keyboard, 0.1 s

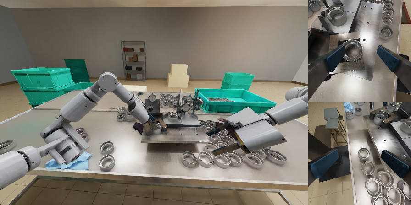R 246 329 315, -69 71 17, 24 1 97, 94. L 4 350 469, 60 79 15, 22 1 -97, 71. Base. Camera 512, 0 43 90, 100 -1 0

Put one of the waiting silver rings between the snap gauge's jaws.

L> a5 r9 s1 z23
